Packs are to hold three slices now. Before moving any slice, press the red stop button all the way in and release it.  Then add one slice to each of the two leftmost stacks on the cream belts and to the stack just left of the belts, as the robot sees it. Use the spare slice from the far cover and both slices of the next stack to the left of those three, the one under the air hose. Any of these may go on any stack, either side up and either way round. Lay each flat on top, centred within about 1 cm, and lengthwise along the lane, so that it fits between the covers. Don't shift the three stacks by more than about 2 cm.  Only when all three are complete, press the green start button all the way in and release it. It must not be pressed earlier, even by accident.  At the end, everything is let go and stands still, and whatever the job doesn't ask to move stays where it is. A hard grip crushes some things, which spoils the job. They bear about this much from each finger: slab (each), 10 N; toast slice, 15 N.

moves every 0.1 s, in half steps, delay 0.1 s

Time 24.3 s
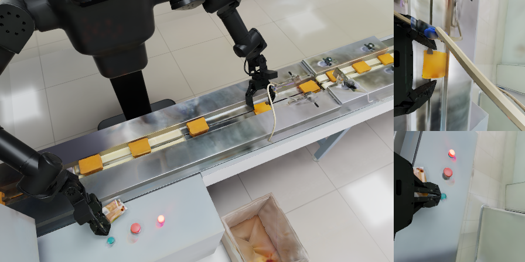C559 R414762295529585456417500445000e339653359 L581773442520576439409492460094e518654496

L492508499507500485500
L492506499504500494490
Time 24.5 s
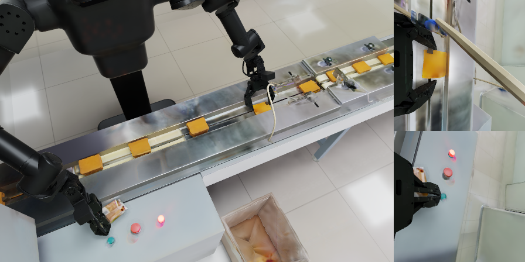C559 R414762295529585456417500445000e339653359 L581773442524576440408497460094e517654497

L494502498500502500490
L496500500500500500492
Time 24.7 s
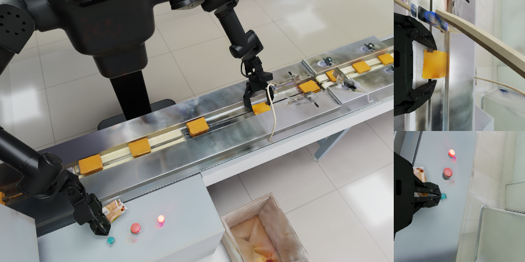C559 R414762295529585456417500445000e339653359 L580774442526577441408500460091e516654497

hold
hold
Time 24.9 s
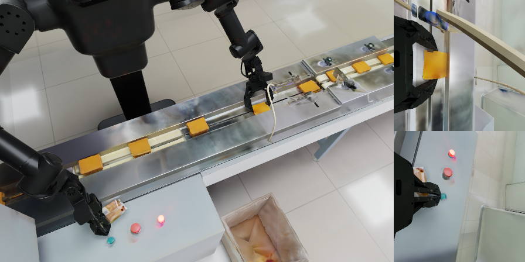C559 R414762295529585456417500445000e339653359 L580774442526577441408500460087e516654497

hold
hold
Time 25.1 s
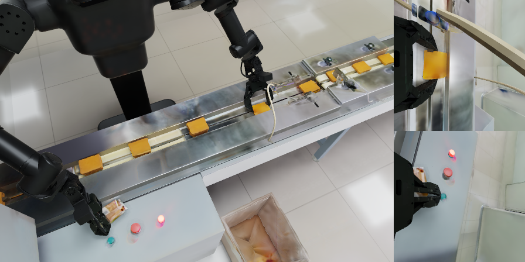C559 R414762295529585456417500445000e339653359 L580774442526577441408500460087e516654498

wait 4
L500492504
L498482506
L482482499
